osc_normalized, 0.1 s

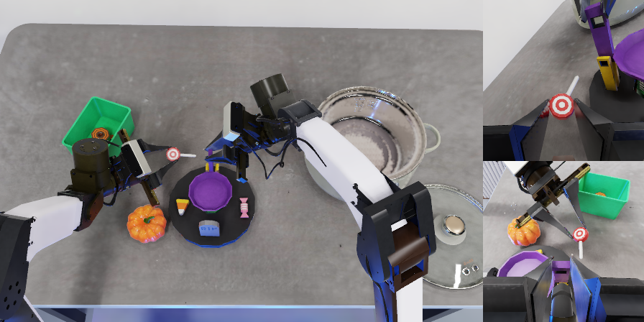R 392 32 149, -1 79 -61, 100 -1 -4, 19. L 419 123 96, 58 -71 -39, -80 -42 -43, 29. Camera -39 -15 904, 48 -2 -88, -1 -100 1

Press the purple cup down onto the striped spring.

[0.001, 0.001, -0.013, 0.002, -0.003, 0.003, 1.00, -0.011, -0.002, 0.001, 0.006, 0.029, 0.000, 1.00]
